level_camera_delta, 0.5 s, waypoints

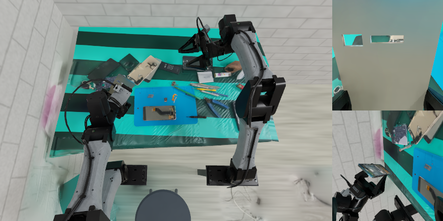R 81 624 413, -93 37 -7, 38 92 -5, 98. L -194 687 280, 3 60 80, 81 45 -37, 72. Camera 824, 1 95 30, 100 -1 0

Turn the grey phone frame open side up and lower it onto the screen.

R495497497496499504500 L527463545557532550488
